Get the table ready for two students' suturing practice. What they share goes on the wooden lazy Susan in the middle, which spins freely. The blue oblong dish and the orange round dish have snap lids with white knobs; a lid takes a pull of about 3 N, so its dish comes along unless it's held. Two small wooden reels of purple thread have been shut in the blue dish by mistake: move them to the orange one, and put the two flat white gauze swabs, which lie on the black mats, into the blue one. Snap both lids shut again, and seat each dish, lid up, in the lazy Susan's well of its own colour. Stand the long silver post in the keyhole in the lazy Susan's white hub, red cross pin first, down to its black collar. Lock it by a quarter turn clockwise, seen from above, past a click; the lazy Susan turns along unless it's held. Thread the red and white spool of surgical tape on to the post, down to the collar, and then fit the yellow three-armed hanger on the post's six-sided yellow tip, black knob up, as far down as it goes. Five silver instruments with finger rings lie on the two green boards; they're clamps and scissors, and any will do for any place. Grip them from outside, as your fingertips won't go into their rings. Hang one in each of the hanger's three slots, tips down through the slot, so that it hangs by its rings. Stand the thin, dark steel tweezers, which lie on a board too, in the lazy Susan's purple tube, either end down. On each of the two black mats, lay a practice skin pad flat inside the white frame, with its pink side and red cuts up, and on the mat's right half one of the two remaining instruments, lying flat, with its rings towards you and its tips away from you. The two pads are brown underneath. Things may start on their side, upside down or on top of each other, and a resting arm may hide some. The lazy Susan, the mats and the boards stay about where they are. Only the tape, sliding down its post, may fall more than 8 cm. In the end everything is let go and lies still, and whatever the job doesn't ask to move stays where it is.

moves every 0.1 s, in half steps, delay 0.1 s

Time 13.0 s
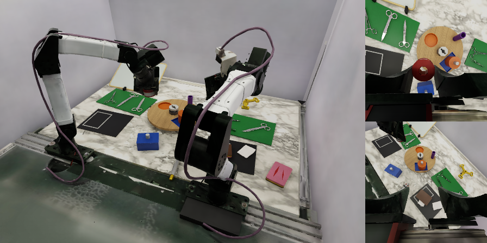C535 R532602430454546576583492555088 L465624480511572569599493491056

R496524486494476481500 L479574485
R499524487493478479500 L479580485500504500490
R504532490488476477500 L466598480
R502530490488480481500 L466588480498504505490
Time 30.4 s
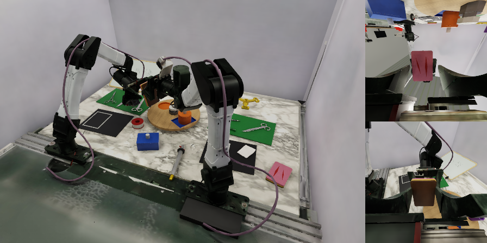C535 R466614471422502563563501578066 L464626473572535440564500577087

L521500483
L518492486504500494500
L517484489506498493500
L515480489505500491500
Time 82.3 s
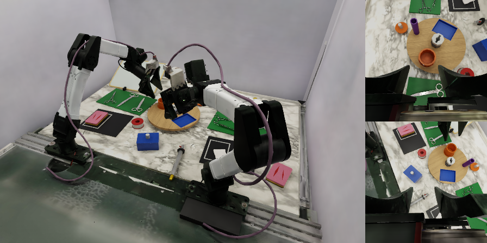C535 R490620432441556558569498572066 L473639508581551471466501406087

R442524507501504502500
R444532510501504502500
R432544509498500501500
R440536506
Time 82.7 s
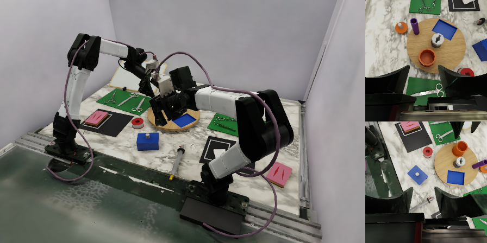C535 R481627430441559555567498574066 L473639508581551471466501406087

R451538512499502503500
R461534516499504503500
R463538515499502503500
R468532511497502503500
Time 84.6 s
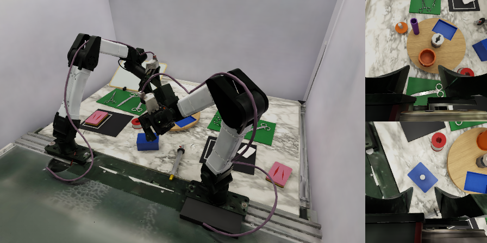C535 R472646431444567548565499576066 L473639508581551471466501406087

R490488502
R491486504
R494488507
R496488506
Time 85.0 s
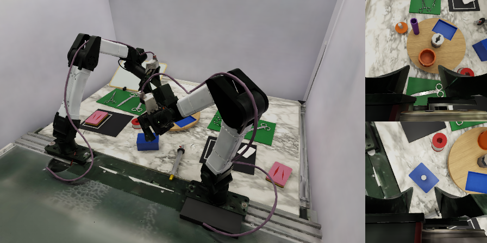C535 R471645431444567548565500576066 L473639508581551471466501406087

R499494503
hold
hold
hold
R493496509503500503476
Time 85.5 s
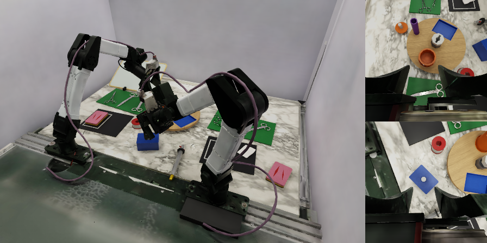C535 R470644432443566549566501575066 L473639508581551471466501406087

R485492521509502505476
R477498527509504505482
R469504535509504505500
R467512531506502504500
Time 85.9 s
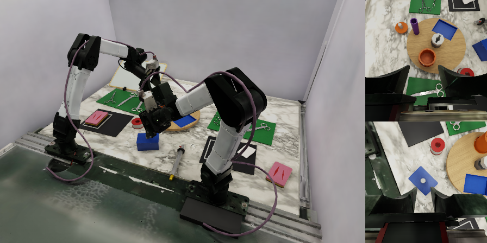C535 R469644433443565550566500575042 L473639508581551471466501406087

R468514528504502505500
R473512524504502505500
R476510521504502505500
R479508517506500504500
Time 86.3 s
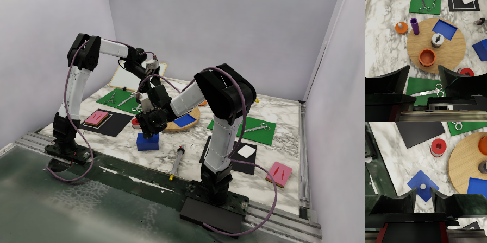C535 R466648436444566550567500574042 L473639508581551471466501406087

R483508516
R484506513503500503500
R486504512
R492504508
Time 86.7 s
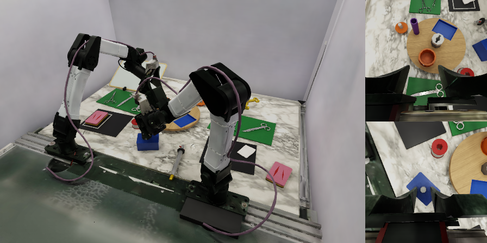C535 R465650437444566550567500574042 L473639508581551471466501406087

R497502503501498502500
hold
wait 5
R497502499
R497504499
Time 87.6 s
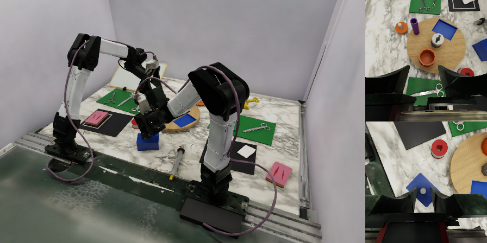C535 R464650438444566551567500574042 L473639508581551471466501406087

R498504496
R499504498
R501504497
R503504497
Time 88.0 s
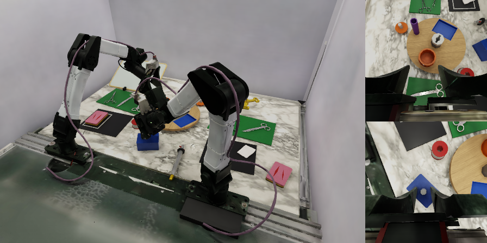C535 R464650438443565551567500574042 L473639508581551471466501406087

R503504497
R503504497
R503504497499500498460
R503504497499500498460
R503504497499500498471
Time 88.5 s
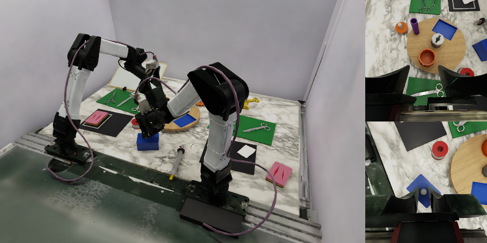C535 R463650438443565550567500575023 L473639508581551471466501406087

R504504498499502498486
R504504498499502498485
R504504498499502498485
R504504498
R504504498
R504504498
R504504498
R504504498
R504504498
R504504498
R504504498
R504504498
R504504498
R504502498
R504502498
R504502498
R508502488493498494490 L497486497
R513502475490496491490 L495472493498500501500
R524486460486484488490 L497460497500500500500
R532468448484472487490 L502450504504500498500
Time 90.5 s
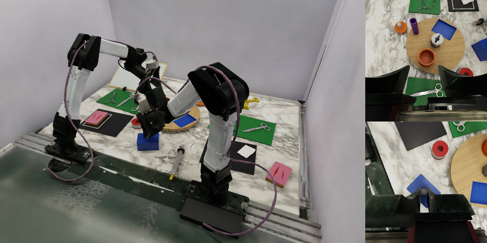C535 R464650437444566550567500575016 L473639507581551471466499406087

R542444450486462493490 L502462504
R542422461492458501490 L500476500
R536406478497458508490 L497488497
R529390501505456517490 L497488497
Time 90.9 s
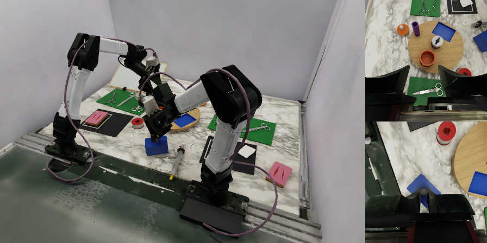C535 R474648430445575537558503581016 L473636508581551471466500406087

R525386513507454523490 L497488497
R531388522508454525490 L497488497
R516408513509460522490 L497488497
R515422520508460520490 L497488497
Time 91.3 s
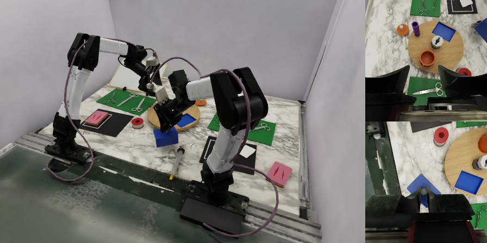C535 R483638433438572530549505587016 L473636508581551471466500406087

R519438531508458518490 L497488497
R532440550507458517490 L498490496
R528446551509466516490 L498496496
R519452551511464517490 L497504497
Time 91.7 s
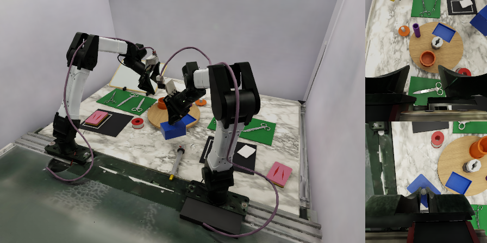C535 R490634440434571523538507592016 L473633508581551472466502406087

R512458549513462516490 L498508496
R519462566514462518490 L499508498
R516462560514468518490 L500506500
R510470561514472518490 L500506500
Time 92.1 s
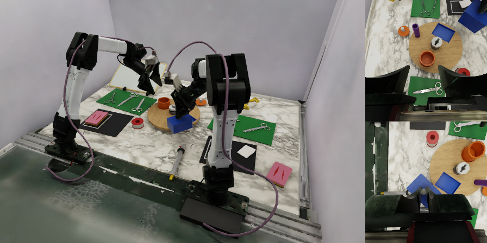C535 R497634449431571516527505596016 L473633508581551472466502406087

R500474563512474519490 L500506500
R499478576510476520490 L500506500
R499478570510480520490 L500504500
R498484564510484518490 L500504500
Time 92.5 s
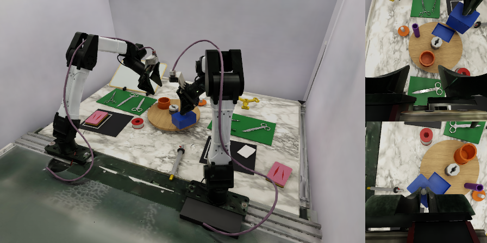C535 R501637460430571511518503598016 L473634508581551472466502406087

R493484555508486520490 L500504500
R488484555508488520490 L500504500
R489484552508490520490 L500504500
R490478539506492519490 L500504500
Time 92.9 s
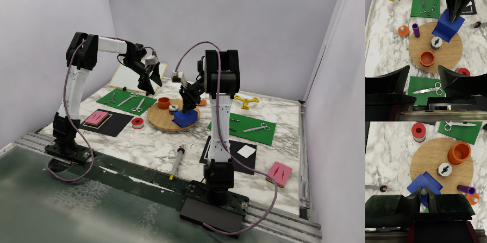C535 R503641468430570509513501599016 L473634508581551472466502406087

R486474530508492518490 L500504500
R483472527508494520490
R482476520508496520490
R483480516506496519490
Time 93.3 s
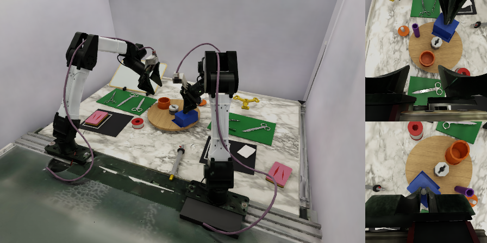C535 R503643471429570507511501599016 L473634508581551472466502406087

R485484511503496518490
R486488508502496516490
R486484508502496516490
R484480509504496514490
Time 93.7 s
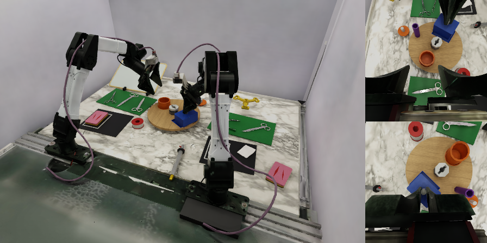C535 R503643471428569507511501599016 L473634508581551472466502406087

R484480509504496514490
R484480509504496514490
R484480509504496514490
R484480509504496514490
R486480508504498514490
R487480505503498512490
R491482504502500510490
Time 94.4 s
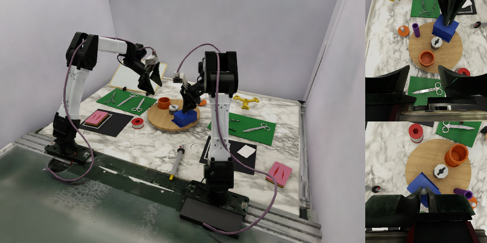C535 R502643472426567507510501599016 L473634508581551472466502406087

R493482505503500507490
R497486503
R500492500
R502494499
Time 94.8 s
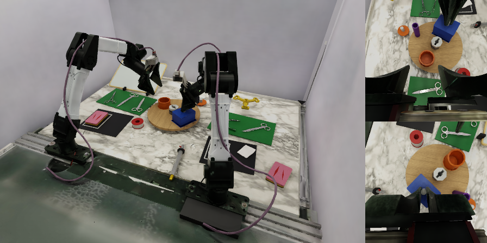C535 R500642472424564507509500600016 L473634508581551472466501406087

R504496498
R502496499
R502496499
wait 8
R500500500500502496490
R499502503503504492490
R497504497501504491490
R495510493501504491490
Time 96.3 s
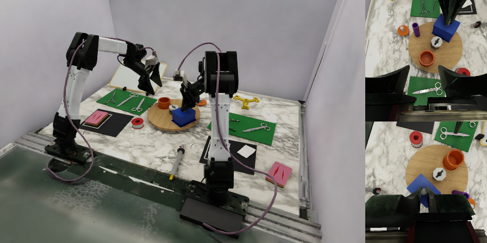C535 R501641473424564508510500599016 L473634508581551472466501406087

R500512494497504493490
R500516496496502495490
R499514498498500494490
R499514498498500494490
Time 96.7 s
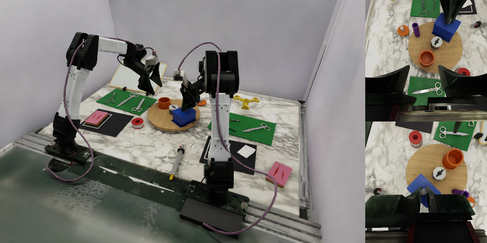C535 R501641472424565509512499599016 L473634508581551472466501406087

R499514498498500494490
R499514498498500494490
R499514498
R497512499
R497510497
R497510497
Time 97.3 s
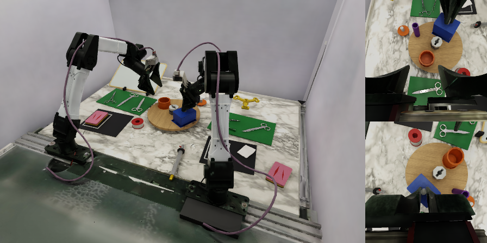C535 R501641472426566509512499599016 L473634508581551472466501406087

R499508498
R500506500
hold
hold
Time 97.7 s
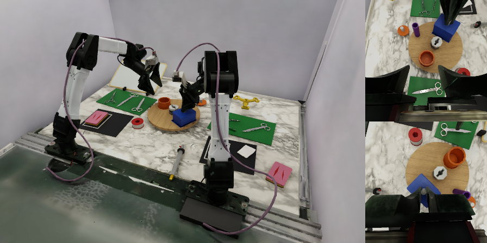C535 R501642472426567509512499599016 L473634508581551472466501406087

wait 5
R500512500
R497520499
R497526499
R497528497
R497526499497498499490
R497520499
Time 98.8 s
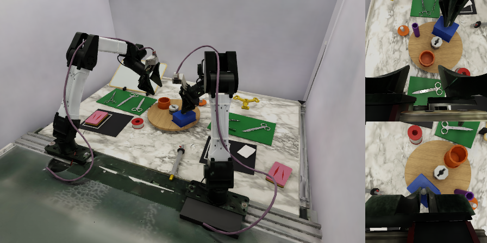C535 R501644472426567509512500599016 L473634508581551472466501406087

R497508499
R500502500
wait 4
L505492507500490496500
L511484511502482490500
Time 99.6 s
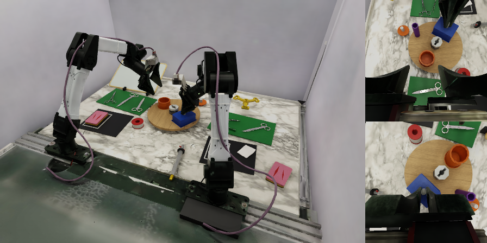C535 R501645472426566509512500599016 L473634507581551472467501406087

R501500502 L503482492506472489500
L500458480515464485500
L502436469524456479500
L512424471530448472500
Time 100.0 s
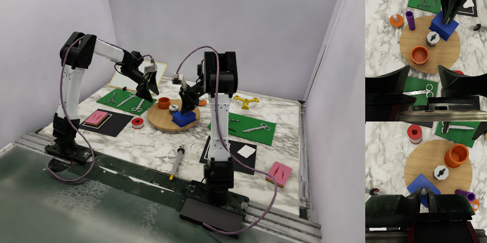C535 R501645472426567508511501599016 L469641500583551478478493403087

L524428479529444466500
L531436485526440463500
L539436490524438458500
L544430486524438453500
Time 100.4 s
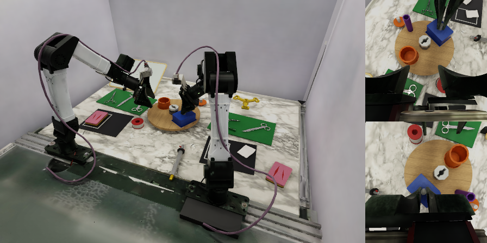C535 R501645472426567508511500599016 L469640488589547500500499400087

L549428482522436450500
L553426482523436447500
L557432485522432448500
L557438487520430448500
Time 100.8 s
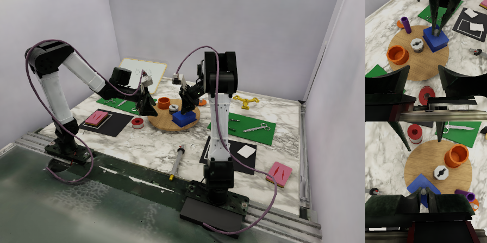C535 R501645472426567508511500599016 L474643476590537521522502403087

L543434510518440454500
L544448516513444458500
L547458519510446461500
L558472504509448464500
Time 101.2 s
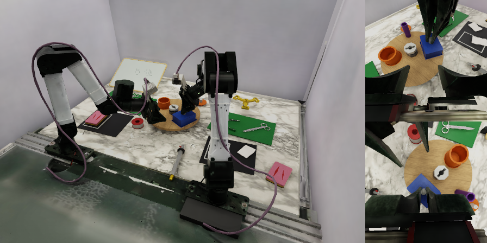C535 R501645472426567508511500599016 L480643469587527541542503409087

L557470496508458466500
L565460510510464466500
L572446526511468463500
L578452522509476464500
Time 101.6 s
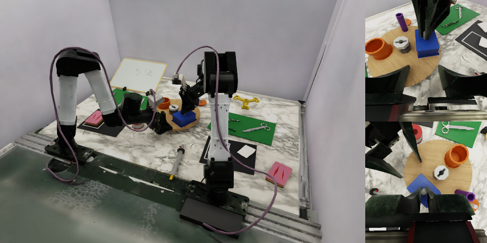C535 R501645472426567508511500599016 L487651464582526552553504415087

L559454517507482469500
L549458523506484472500
L545458529504486474500
L548464532505488476500
